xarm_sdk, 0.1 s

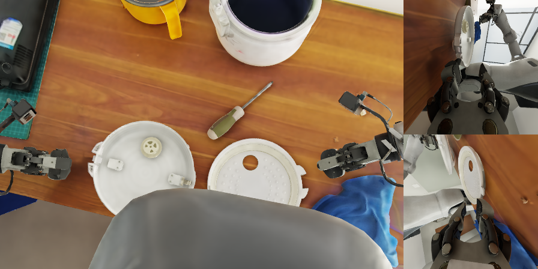R 343 -195 70, -40 80 -45, 20 -40 -89, 22. L 228 309 96, 15 -97 -21, 3 -20 98, 38. Camera 177 20 1048, 17 4 -98, 22 -98 0
right.set_servo_cartesian([342.6, -194.8, 69.9, -116.8, 0.1, 26.8])
right.set_gripper_position(156)
left.set_servo_cartesian([227.9, 308.6, 95.8, 101.9, -0.1, 8.8])
left.set_gripper_position(270)

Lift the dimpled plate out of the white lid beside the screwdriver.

right.set_servo_cartesian([345.2, -200.6, 81.1, -116.9, -0.4, 26.7])
right.set_gripper_position(162)
left.set_servo_cartesian([224.6, 309.6, 102.9, 101.8, 0.0, 8.6])
left.set_gripper_position(281)
